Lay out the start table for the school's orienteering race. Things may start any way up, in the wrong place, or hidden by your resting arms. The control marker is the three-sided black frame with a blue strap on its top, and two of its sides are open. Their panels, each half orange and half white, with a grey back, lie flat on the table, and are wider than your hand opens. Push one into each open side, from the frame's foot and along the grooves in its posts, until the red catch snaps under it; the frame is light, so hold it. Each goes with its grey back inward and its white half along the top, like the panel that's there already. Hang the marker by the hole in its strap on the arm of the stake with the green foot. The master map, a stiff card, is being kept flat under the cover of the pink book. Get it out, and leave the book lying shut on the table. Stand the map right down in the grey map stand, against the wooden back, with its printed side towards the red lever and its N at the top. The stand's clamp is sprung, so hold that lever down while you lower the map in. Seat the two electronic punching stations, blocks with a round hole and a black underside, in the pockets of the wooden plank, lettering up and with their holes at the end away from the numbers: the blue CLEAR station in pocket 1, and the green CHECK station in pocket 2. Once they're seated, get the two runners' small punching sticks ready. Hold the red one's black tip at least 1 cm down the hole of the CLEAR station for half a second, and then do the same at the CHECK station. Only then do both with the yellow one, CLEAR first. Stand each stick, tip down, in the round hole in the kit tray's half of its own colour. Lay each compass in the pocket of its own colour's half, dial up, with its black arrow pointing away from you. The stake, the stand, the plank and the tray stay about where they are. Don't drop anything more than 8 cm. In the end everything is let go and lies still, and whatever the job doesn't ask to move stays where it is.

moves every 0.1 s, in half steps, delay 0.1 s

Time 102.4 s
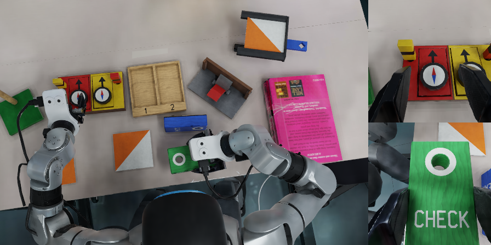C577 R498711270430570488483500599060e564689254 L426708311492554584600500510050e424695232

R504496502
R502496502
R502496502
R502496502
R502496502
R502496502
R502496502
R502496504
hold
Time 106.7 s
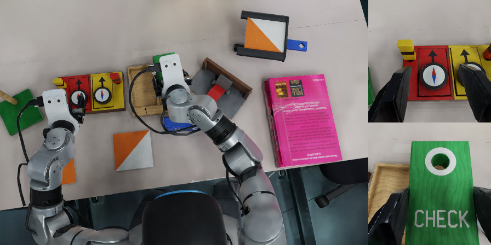C577 R484720327483568571598504519060e527693269 L426708311492554584600500510050e424695232

R493502491497506492490e484494503
R491496493499502494490e488494501
R490492497e492496501
R488490497
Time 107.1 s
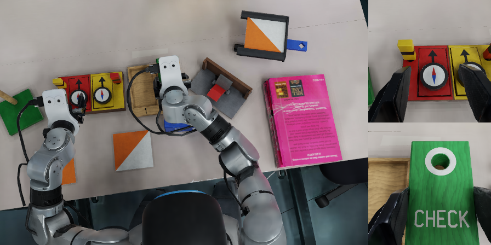C577 R485722326490571570599501514060e525692269 L426708311492554584600500510050e424695232

R488490499
R488488499
R488488499
R488488499
R488488499
R486488499
R488490499
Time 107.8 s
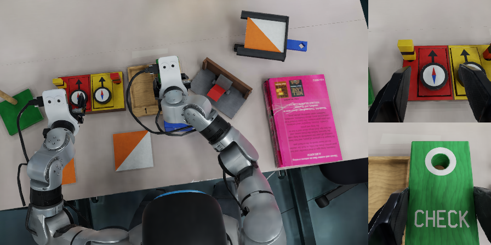C577 R485722326489571569599501514060e525692269 L426708311492554584600500510050e424695232

R494492499
R494494499
R496496500
R496496500
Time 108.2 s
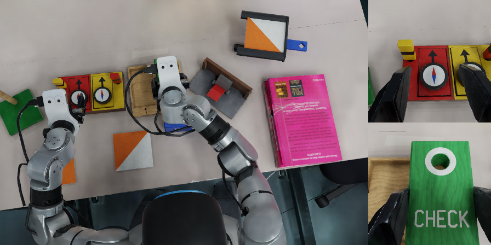C577 R484721326489571570599501515060e525692269 L426708311492554584600500510050e424695232

R496496500
R496496500
R496496500
R496496500
R496496500
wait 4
R500506500498502502490
R500510498
R502514498496504502490
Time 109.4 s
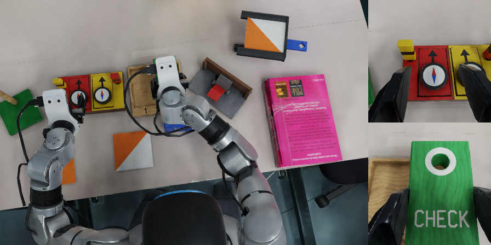C577 R484721326489570570599501515060e524692269 L426708311492554584600500510050e424695232

R504518496496504502490
R506524497494504499490
R504524498
R504524500
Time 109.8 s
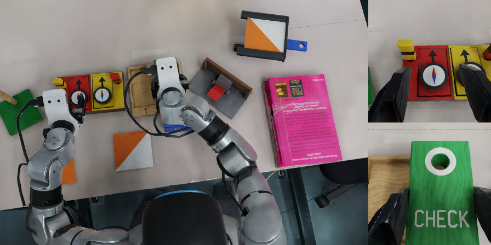C577 R484723326490571569599501514060e524693268 L426708311492554584600500510050e424695232

R502522500
R502524498
R504524498
R504522498
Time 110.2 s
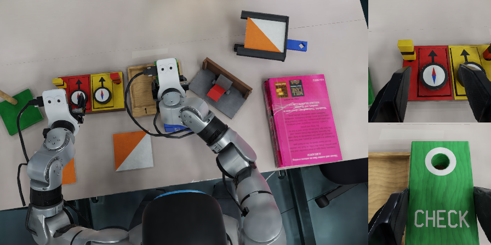C577 R484726326490572569599501514060e524693268 L426708311492554584600500510050e424695232

R504520498
R504516498
R502512498
R502508498
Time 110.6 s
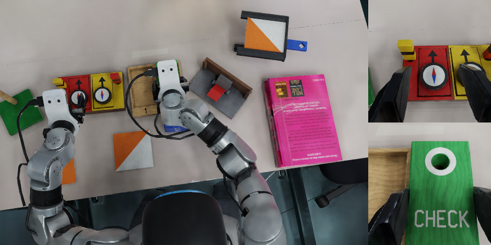C577 R484727326490571569599501514060e524694268 L426708311492554584600500510050e424695232

R502508498
R504508498
R502508498
R502508498
R504508500
R504508498
R502506498
R502506498
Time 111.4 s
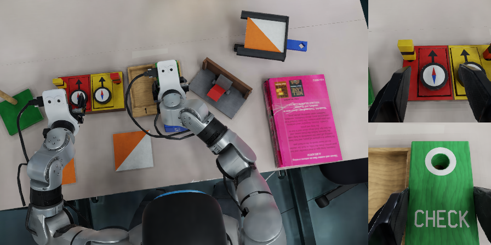C577 R484727326490572569599501514060e524694267 L426708311492554584600500510050e424695232

R502506498
R502506498
R502506498
R502506498
R502506498
R502506498
R502506498
R502506498
R502506498
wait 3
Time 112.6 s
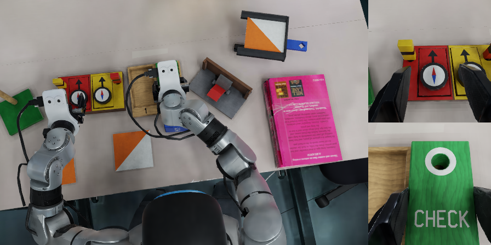C577 R484728326490572569599501513060e524694267 L426708311492554584600500510050e424695232

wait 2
R500502500500500500514
R500502500500500500513
R500502500500500500510
hold
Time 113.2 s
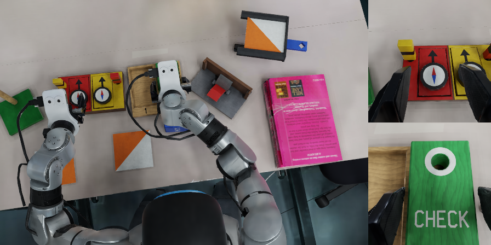C577 R484728326490572569599501513072e524694267 L426708311492554584600500510050e424695232

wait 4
R503474488
R504448476
R501434466506488505500
R509434469513482507500
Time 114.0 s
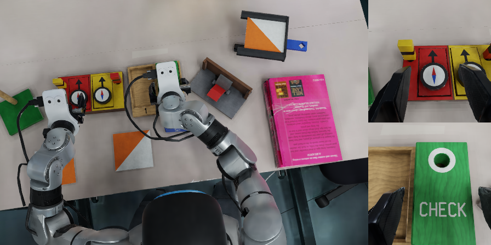C577 R484722323489571570599501515072e526695267 L426708311492554584600500510050e424695232

R510446473521472508500
R506454474523464508500
R508462477526460506500
R501468470524456506500
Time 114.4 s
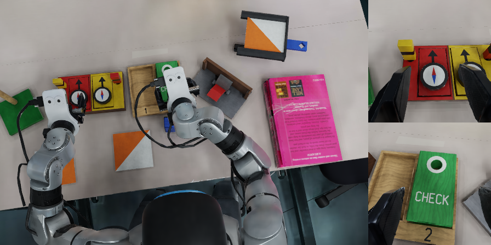C577 R487715319474561575595501532072e536697265 L426708311492554584600500510050e424695232

R502472472522456502500
R504472474520456500500
R506476474516456495500
R508482473514456495500
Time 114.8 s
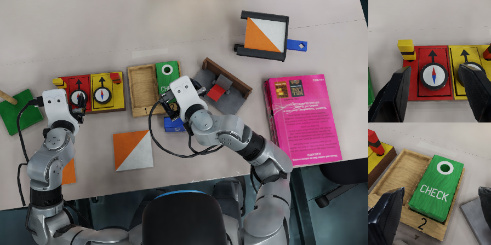C577 R489710314452552571581495559072e548695263 L426708311492554584600500510050e424695232

R508486473513456493500
R510486475511458491500
R512486477507458489500
R514486479505458486500
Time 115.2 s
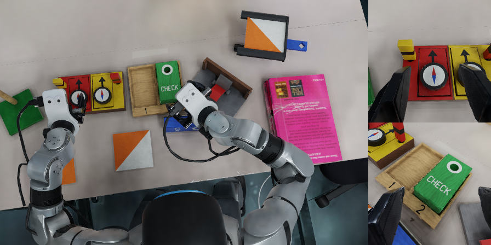C577 R490709309439552560565489576072e555690262 L426708311492554584600500510050e424695232

R512488479503460484500
R514492479501460484500
R514496477498462482500
R518500481496464480500
